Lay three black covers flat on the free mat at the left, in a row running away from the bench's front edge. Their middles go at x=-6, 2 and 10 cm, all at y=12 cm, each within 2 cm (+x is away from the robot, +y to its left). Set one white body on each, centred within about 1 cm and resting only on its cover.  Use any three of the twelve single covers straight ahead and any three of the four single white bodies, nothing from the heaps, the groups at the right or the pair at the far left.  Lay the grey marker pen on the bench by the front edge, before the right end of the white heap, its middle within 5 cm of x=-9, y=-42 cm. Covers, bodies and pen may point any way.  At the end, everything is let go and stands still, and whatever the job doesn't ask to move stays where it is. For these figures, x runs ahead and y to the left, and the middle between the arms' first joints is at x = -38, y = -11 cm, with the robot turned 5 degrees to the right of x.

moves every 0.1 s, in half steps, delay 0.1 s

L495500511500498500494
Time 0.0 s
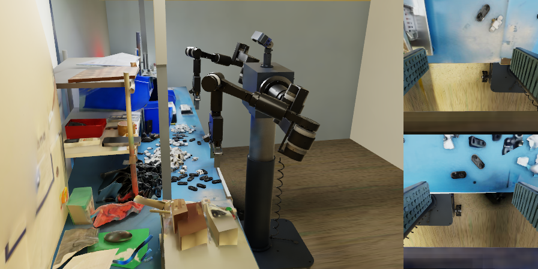C521 R489664799498600499488501599086 L513663581499600498487501599086

L489500523500496502494
L479500544500492504488
L469498563502488504488
L461498584499486506488
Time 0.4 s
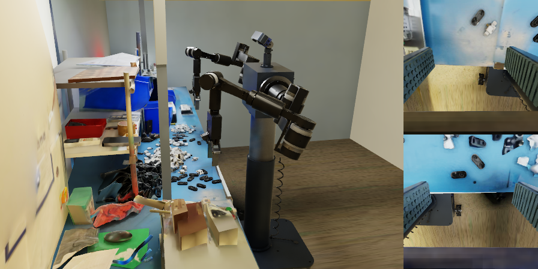C521 R489664799498600499488501599086 L509663590496600498479501598069

L455500598499482506488
L450520611499480508488
L445540619497480508488
L442562624497480508491
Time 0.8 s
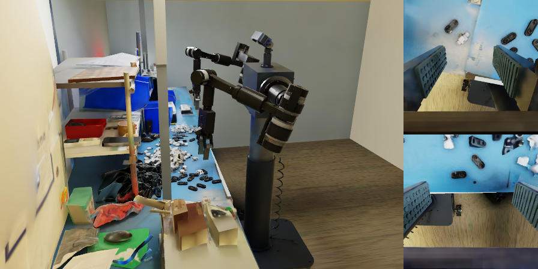C521 R489664799498600499488501599086 L499665609492600496464500593052

L444580629497478508495
L446590629495478508500
L446594627495478508500
L448590621495480506500
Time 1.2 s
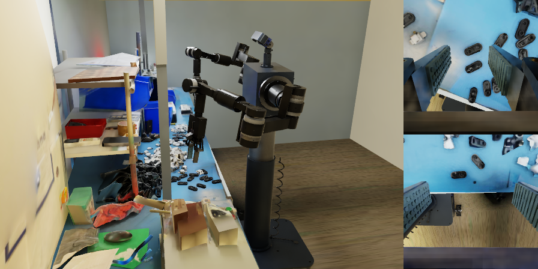C521 R489664799498600499488501599086 L486683636486599491445500584044

L451584613495482506500
L461574600495484506500
L468566589496486504500
L473548563496488502500
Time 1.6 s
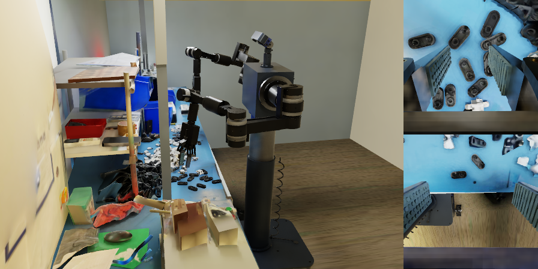C521 R489664799498600499488501599086 L476700658483597485433500574044

L483536548498492502500
L491524527
L499516510
L500508502
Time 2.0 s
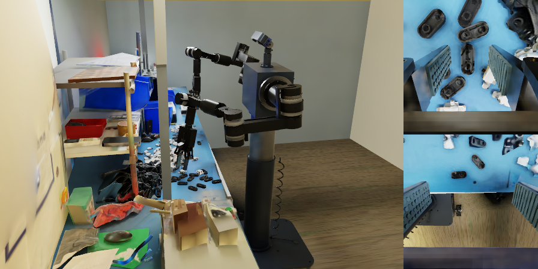C521 R489664799498600499488501599086 L472707667482597483429500571044

hold
hold
hold
L502516500500500498494
L502530498500500500494
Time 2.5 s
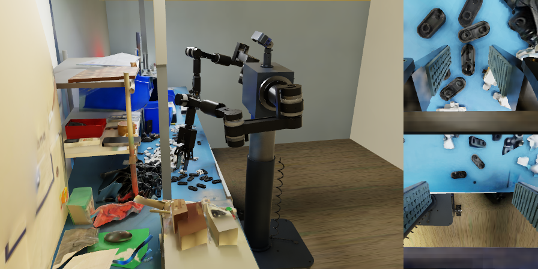C521 R489664799498600499488501599086 L472708666483597483429500571043

L502540498500500500492
L500546498
L500534498
L502520500
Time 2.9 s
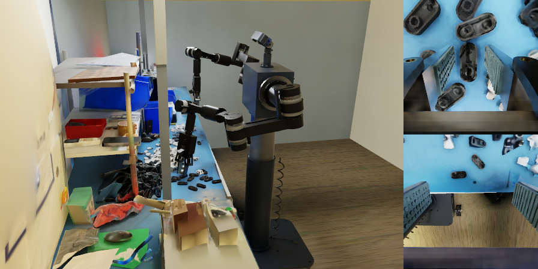C521 R489664799498600499488501599086 L473717666483597483429500570035

L500510500500502500494
L500504500500502500494
L500500500500500500488
L500500500500500500488
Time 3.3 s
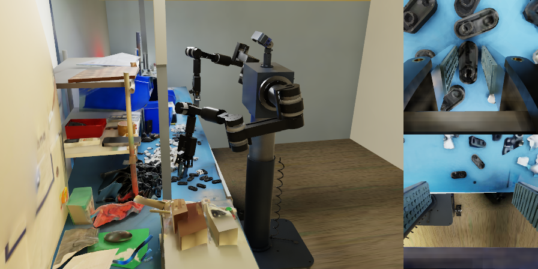C521 R489664799498600499488501599086 L473718666483597483429500571026

L500500500500500500488
L500500498500500500488
L500500498500500500494
L498500498500500500494
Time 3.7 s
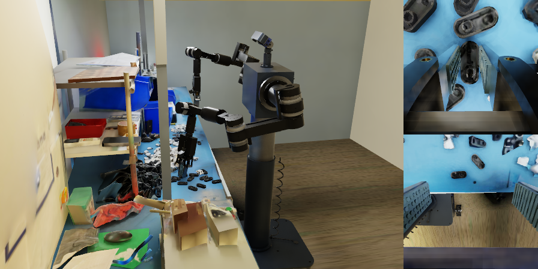C521 R489664799498600499488501599086 L473718667483597483430500571021

L498500498500500498494
L500500500500500498504
hold
L500490498
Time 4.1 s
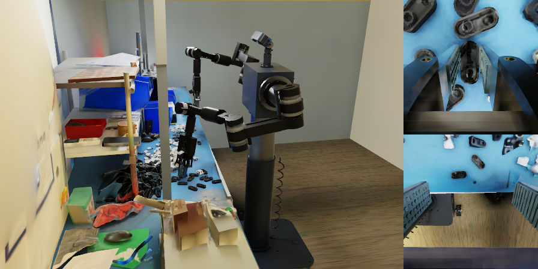C521 R489664799498600499488501599086 L473718666483597483429500571021

L500478498
L499466492500494500500
L500458482498486500500
L501466452498468500500
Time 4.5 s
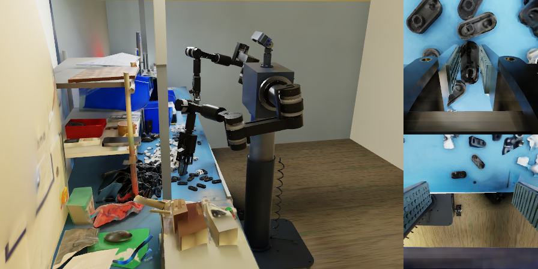C521 R489664799498600499488501599086 L473713666484597483427500569021

L502480428500452500500
L504490408500438500500
L506498394500430500500
L506500390500426500500
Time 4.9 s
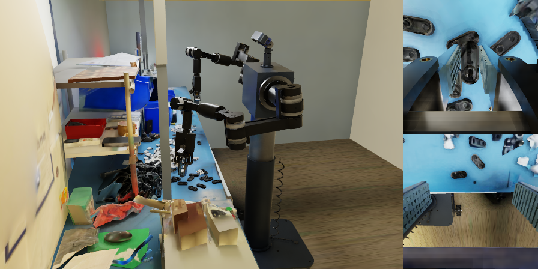C521 R489664799498600499488501599086 L474709647493597477404500528021

L506500388500424500500
L505504398500432498500
L504508408500440498500
L503520436500458500500
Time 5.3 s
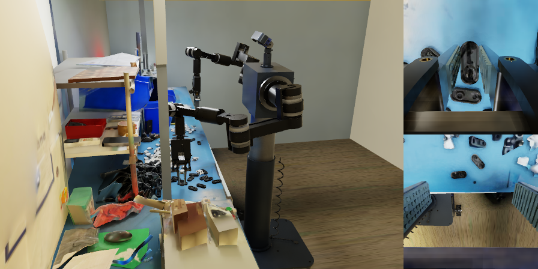C521 R489664799498600499488501599086 L475710625506597477403500476021

L502532460500474500500
L502534480500488498500
L501530492
L500520500
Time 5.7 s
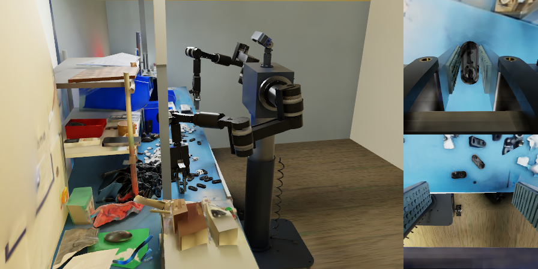C521 R489664799498600499488501599086 L475715619509597477407500463021

L502512502
L500506500500500500517
L500502500500500500517
L500500500500500500513
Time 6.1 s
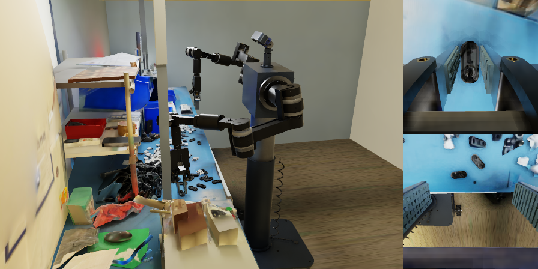C521 R489664799498600499488501599086 L476717619509597477407500463029

hold
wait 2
L500488500
L500474500
L505460507502494502508
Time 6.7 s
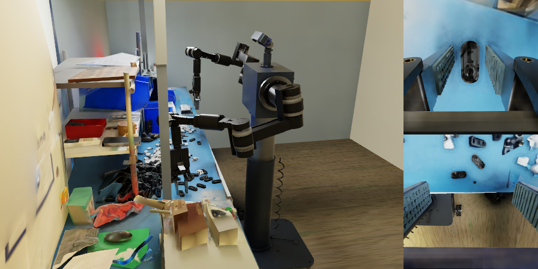C521 R489664799498600499488501599086 L476716620509597477407500464036

L509450511506486503508
L523460527513468506507
L535472544517450510500
L539488549519446514500
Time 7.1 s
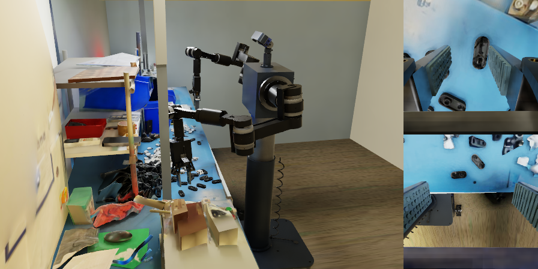C521 R489664799498600499488501599086 L480708625509599485415500447043

L539500549518444516500
L530510536513458511500
L521516524507474509500
L509512511504488504500
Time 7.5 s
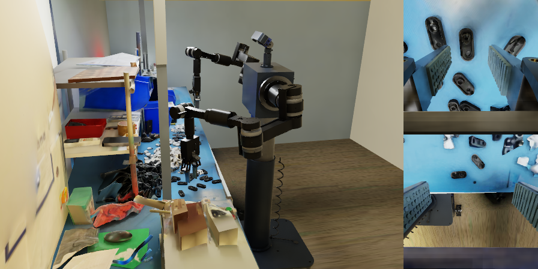C521 R489664799498600499488501599086 L487707635502600499440500420043

L502508500
L500504498
hold
hold
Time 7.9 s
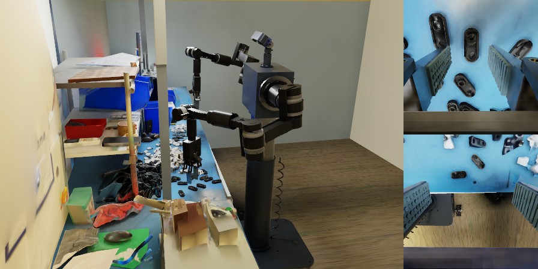C521 R489664799498600499488501599086 L488709635501600500443500418043

hold
L500514496500500500494
L501528492500500500494
L501536492500498500494
L501540494
L500530496
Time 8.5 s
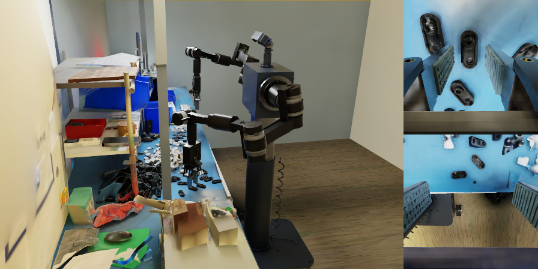C521 R489664799498600499488501599086 L488716634500600500444500417036

L500518500
L500508500500500500494
L502502500500500500494
L500500500500500500488
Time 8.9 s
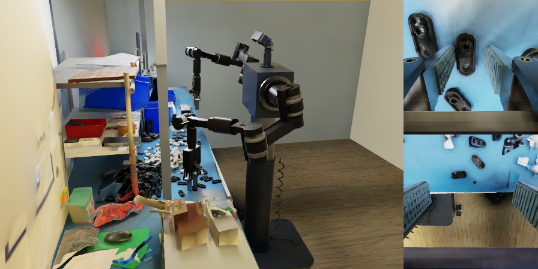C521 R489664799498600499488501599086 L488718633500600500444500417032

L500500500500500500488
L500500500500500500488
L500500500500500500488
L500500500500500500494
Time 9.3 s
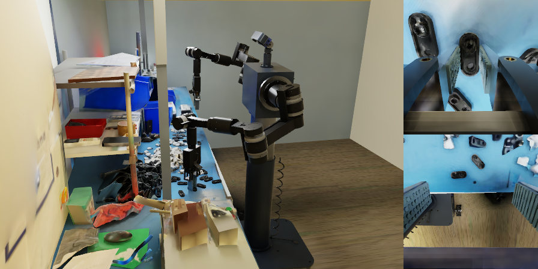C521 R489664799498600499488501599086 L488718633500600500444500417021

L500488500500500500494
L500476500500500500494
L512464499500500500504
L525456497500498500500
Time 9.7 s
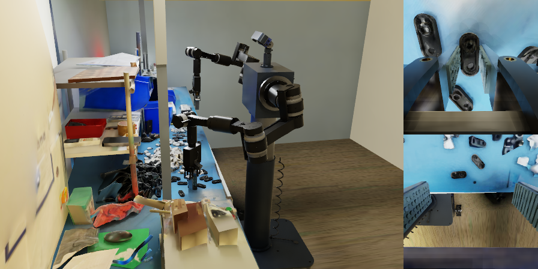C521 R489664799498600499488501599086 L488716634500600500443500418021

L551468490500494500500
L576482486500492502500
L586494485500492500500
L587504481500490500500
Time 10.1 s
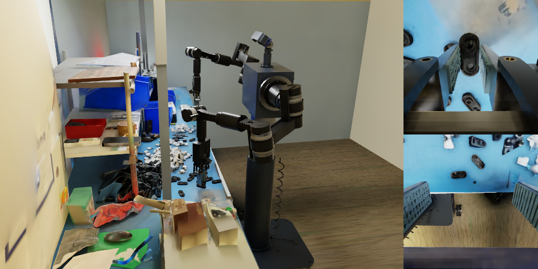C521 R489664799498600499488501599086 L501709632500600500447500415021

L568520485500492500500
L551532490500496500500
L527534495
L506532499
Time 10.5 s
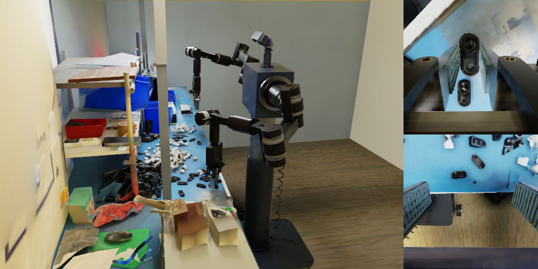C521 R489664799498600499488501599086 L515715630500600500451500413021

L500522500
L500514500
L502506500500500500517
L502502500500500500517
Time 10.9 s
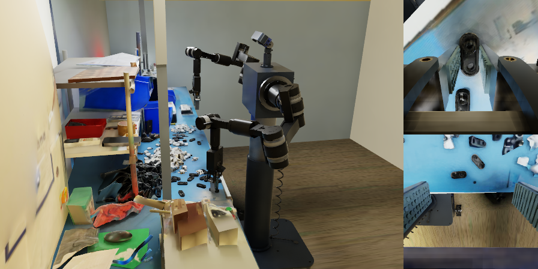C521 R489664799498600499488501599086 L514718629500600500451500413022

L500500500500500500513
hold
hold
hold
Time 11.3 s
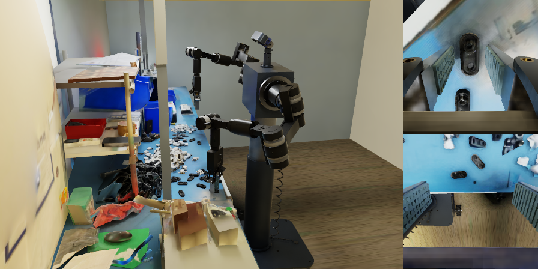C521 R489664799498600499488501599086 L514718629500600500451500413036

L500488500
L500476500
L495462506500500500509
L489452507500500500509
L468458521500502500507
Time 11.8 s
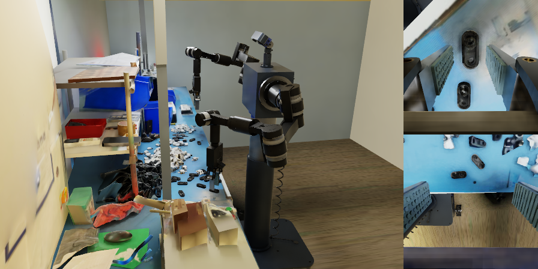C521 R489664799498600499488501599086 L514711630500600500451500413043

L450466537
L443482542
L441500544500504500500
L458510534
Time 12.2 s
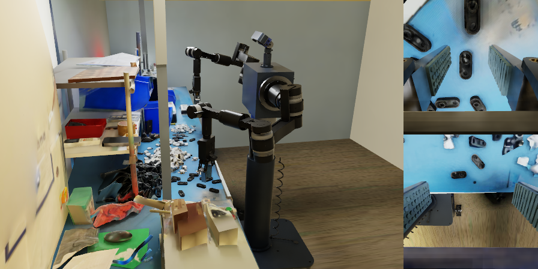C521 R489664799498600499488501599086 L503707637500600500451500413044

L474514521
L489512511
L498508504
hold
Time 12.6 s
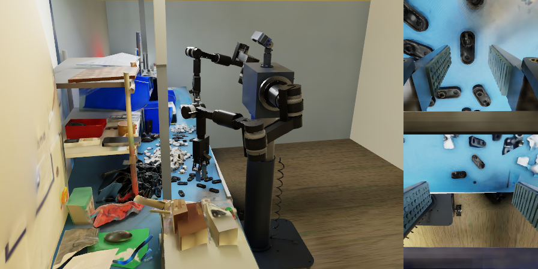C521 R489664799498600499488501599086 L498709640500600500450500413044

hold
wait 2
L502514502500502500494
L502528504500502500494
L502536504500500500495
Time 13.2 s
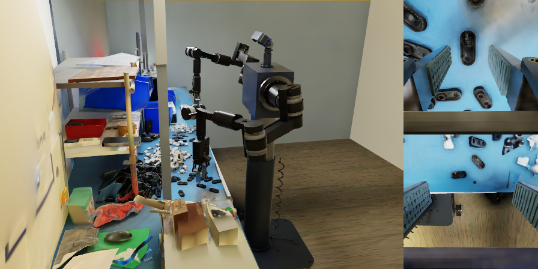C521 R489664799498600499488501599086 L498711641500600500450500414040

L502540502
L502530500
L502518500
L502508500500502500494
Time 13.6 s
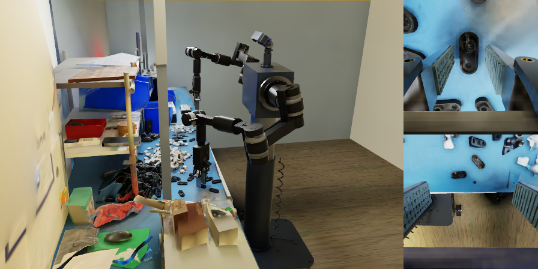C521 R489664799498600499488501599086 L498718641500600500450500414037

L500504500500502500494
L500502500500500500488
L500500500500500500488
L500500500500500500488
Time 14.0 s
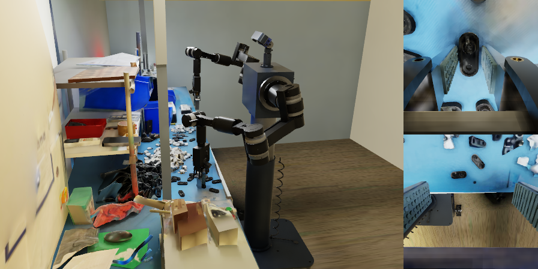C521 R489664799498600499488501599086 L498719641500600500449500414024

L500500500500500500488
L500500500500500500494
L500486500500500500494
L500474500500500500494
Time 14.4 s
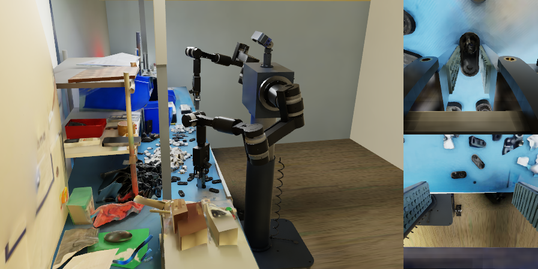C521 R489664799498600499488501599086 L498719641500600500449500414021

L497462488500502500504
L493454475500506500500
L487470452500510500500
L485488432500514500500
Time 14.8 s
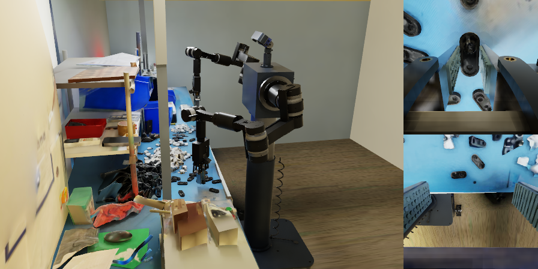C521 R489664799498600499488501599086 L497711637500600500444500417021

L485512436500512500500
L488530448500510500500
L495534473
L499534492
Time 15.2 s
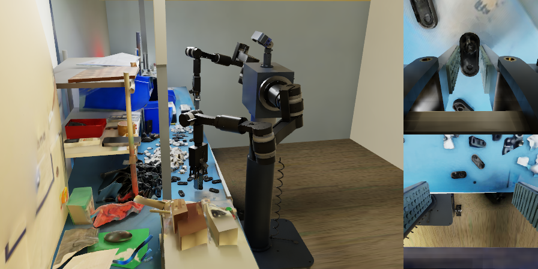C521 R489664799498600499488501599086 L495715626500600500437500422021

L500524498
L500514498
L500506500500500500517
L500502500500500500517
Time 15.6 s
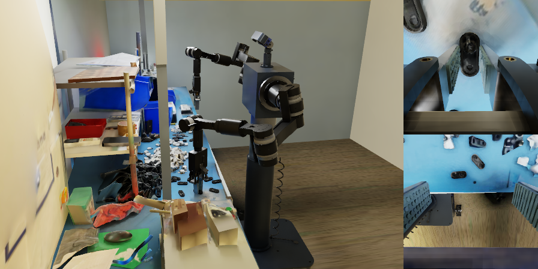C521 R489664799498600499488501599086 L495718625500600500438500422023

L500500500500500500513
hold
hold
hold
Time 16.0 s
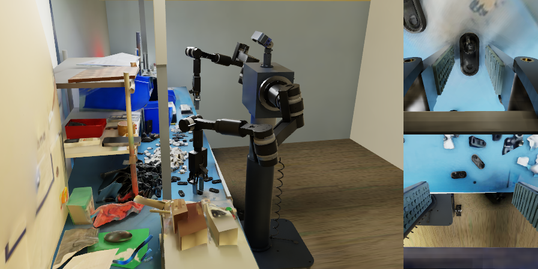C521 R489664799498600499488501599086 L495718625500600500438500422036

L500488500
L500476500
L499460506500500500509
L499446512500500502509
L496448534502500504507
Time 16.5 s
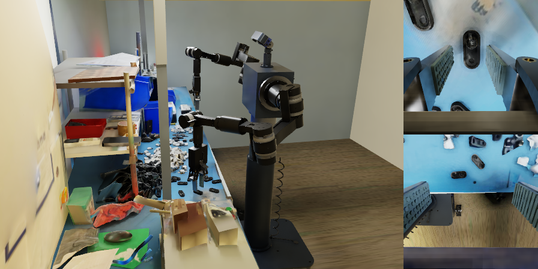C521 R489664799498600499488501599086 L495711627500600500437500422043

L496456554504502504500
L495474578506504505500
L496492594505504507500
L496498610507506509500
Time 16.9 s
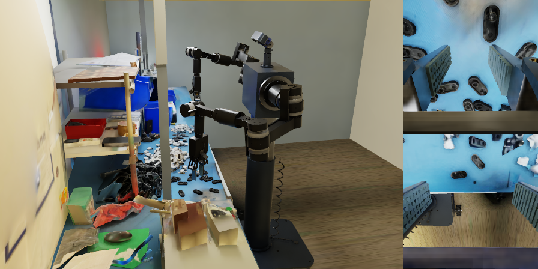C521 R489664799498600499488501599086 L494705639496600503436500423044

L493500620509506509500
L494500630509506509500
L495500636509506509500
L495500638509506509500
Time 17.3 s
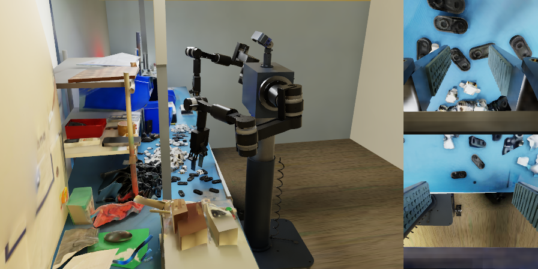C521 R489664799498600499488501599086 L492704666489599509434500425044

L495498640509506511500
L495500636509508511500
L494500630507506509500
L497500618507504507500
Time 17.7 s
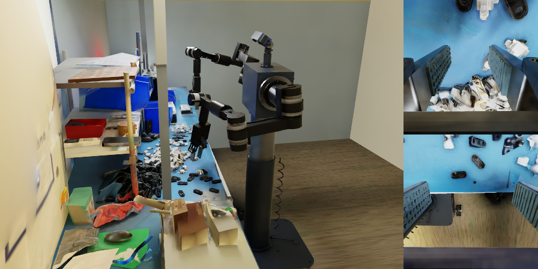C521 R489664799498600499488501599086 L490704695482597516431500428044

L498500608507506507500
L498502588505504507500
L498504572506504505500
L499510548
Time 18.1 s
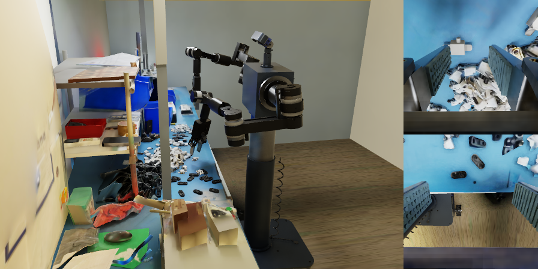C521 R489664799498600499488501599086 L489704716478595522429500430044

L501514528502500502500
L501512512
L502508504
L500504500
